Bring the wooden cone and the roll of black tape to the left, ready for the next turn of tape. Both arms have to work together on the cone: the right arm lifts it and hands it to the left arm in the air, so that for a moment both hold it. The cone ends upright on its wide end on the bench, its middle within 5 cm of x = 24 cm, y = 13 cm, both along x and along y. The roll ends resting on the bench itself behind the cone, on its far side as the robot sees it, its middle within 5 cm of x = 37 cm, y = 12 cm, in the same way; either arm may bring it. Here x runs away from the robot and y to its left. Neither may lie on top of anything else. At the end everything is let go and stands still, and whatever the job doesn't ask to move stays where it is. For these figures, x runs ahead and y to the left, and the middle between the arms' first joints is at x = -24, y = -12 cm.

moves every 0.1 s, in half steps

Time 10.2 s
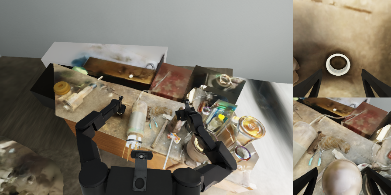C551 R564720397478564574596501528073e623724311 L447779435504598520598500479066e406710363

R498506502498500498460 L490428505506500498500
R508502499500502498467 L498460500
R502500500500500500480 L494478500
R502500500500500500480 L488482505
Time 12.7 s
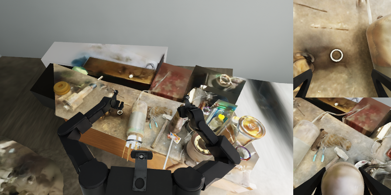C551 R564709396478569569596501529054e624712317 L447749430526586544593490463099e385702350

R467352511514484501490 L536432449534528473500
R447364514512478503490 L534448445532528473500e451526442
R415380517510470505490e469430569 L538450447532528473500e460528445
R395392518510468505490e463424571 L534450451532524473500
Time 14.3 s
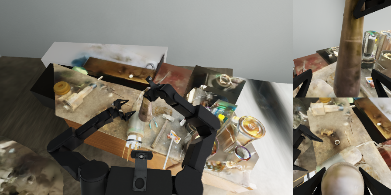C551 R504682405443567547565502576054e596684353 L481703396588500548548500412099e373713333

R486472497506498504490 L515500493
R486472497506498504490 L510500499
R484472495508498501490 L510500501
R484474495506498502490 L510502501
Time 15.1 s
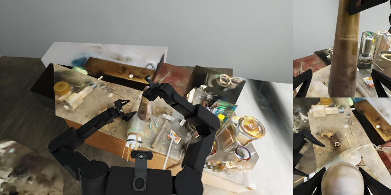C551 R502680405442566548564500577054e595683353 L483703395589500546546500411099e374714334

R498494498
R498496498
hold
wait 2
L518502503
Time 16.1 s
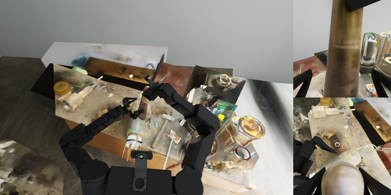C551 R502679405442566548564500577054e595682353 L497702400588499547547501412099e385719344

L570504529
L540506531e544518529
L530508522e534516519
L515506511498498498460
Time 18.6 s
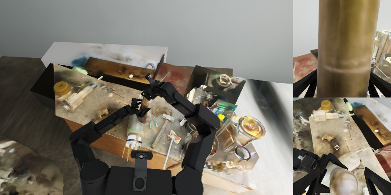C551 R502675405440563550564499577074e595681353 L507708403589502546546498411077e395723351

R500522500 L493464511508498497490
R500518502 L497480508
R512498493498500498507 L498494504
R521482484500500500507
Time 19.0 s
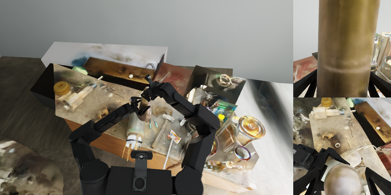C551 R502677404441565548563500577077e594682353 L506704404589500546546500411077e395722351

R534456469 L480502506
R551440456e551450458 L462500507
R549432464506502502500e549440454 L423500514498492500490
R542448475508504497500 L399504516498488498490
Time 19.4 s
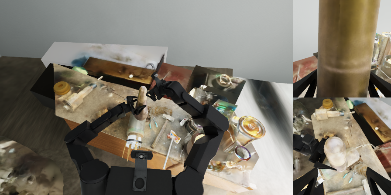C551 R510667398441564549563500577080e602674347 L496703406588499548548500412077e388719346

R513484483 L379508513498484500490
R501498490e511478485 L376510507498480500490
R502498494e513472483 L376504503500478500490e433492417
R510496497 L380502499498478500490e441492416
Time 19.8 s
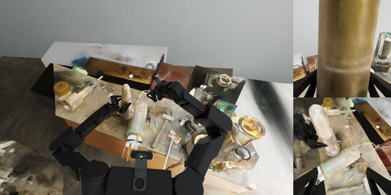C551 R511668397441565547563501578080e604671345 L470703410579500561561500421077e373715331

R506492494 L382518501498476498490
R504496496 L382532501498476500490
R502498498e509478485 L406576501496478500490
R502496498e509474485 L426606504496478500490
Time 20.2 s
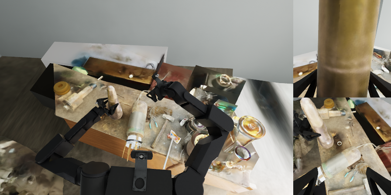C551 R511667396440564548563501578080e604669344 L448710411567496574574500433077e365713317

R506496500 L464640503490486503490
L488650499492494503490e513556485
L502636498492498501490e520562494
L510622501492500497490
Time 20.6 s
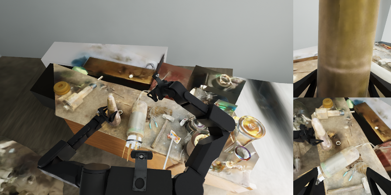C551 R512666396441565548563500577080e605668343 L444733411563500578578500437077e366720314

Re503482490 L512580499
Re505480490 L506560500
R506496502 L508550495
L513546491
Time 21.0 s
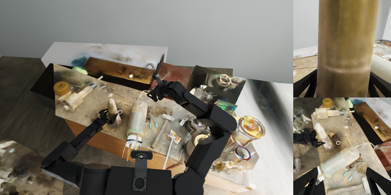C551 R511667396441565548564500577080e605666342 L443742412563499578578500437077e368724314

L515536489494502498490
L515526489
L515520489
L515520489
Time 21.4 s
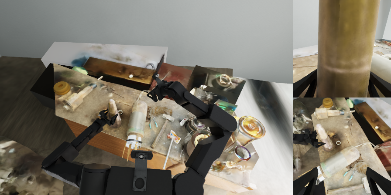C551 R511667396441565548563501577080e605665342 L443744412563499578578500437077e368725315

L515522489
L515520489
L515518489
L513518489
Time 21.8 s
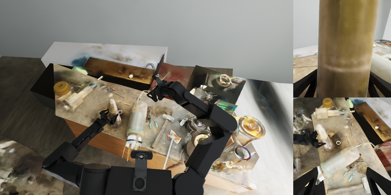C551 R511667396441565548563500577080e605665342 L444744412562499578578499438077e369725315

L509516491
L506512494
L504510496
L504510496
L502508496
L502508496
L502508498498500500524
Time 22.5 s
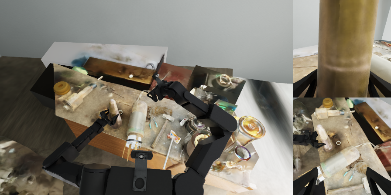C551 R511667396441565548563500577080e605665342 L445744411563498578578499437077e369726315

L500510498498500500524
L500508498500500500520
L492500505
L491496509
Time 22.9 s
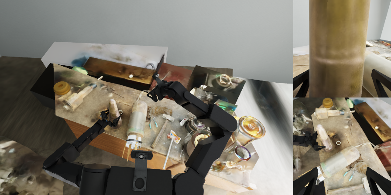C551 R511667396441565548563500577080e605665342 L446746410564499577577498436099e369726314

L490496507
L490494507
L479494490
L466492473
L443492442
L428486421
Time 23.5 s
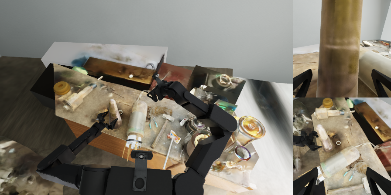C551 R511667396441565548563500577080e605665342 L439746403563498577577498437099e365721309

L439482432
L460484449
L486486473
L499494486
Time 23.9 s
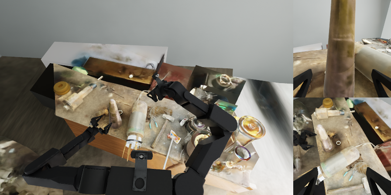C551 R511667396441565548563500577080e605665342 L432744395563499577577499437099e359710302

L498492498
L498492498
L498492498
L498492498
L498494498
hold
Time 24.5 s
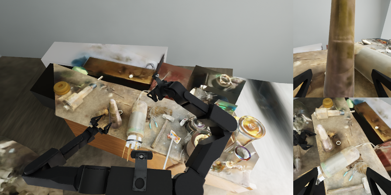C551 R511667396441565548563500577080e605665342 L432744395563499577577499437099e359710302

hold
hold
hold
hold
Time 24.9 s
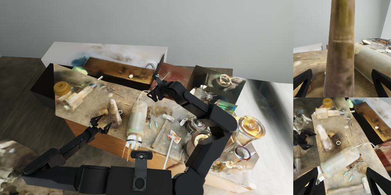C551 R511667396441565548563500577080e605665342 L432743395563499577577499437099e359710302

hold
hold
hold
hold
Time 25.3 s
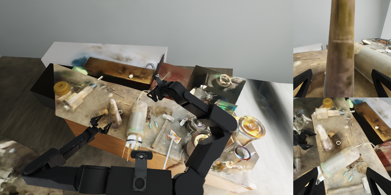C551 R511667396441565548563500577080e605665342 L432743394563499577577499437099e359710302

hold
hold
hold
hold
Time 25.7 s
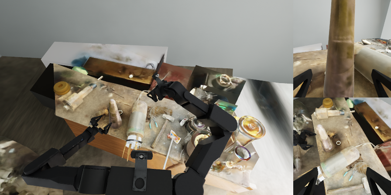C551 R511667396441565548563500577080e605665342 L432743394563499577577499437099e359710302

done
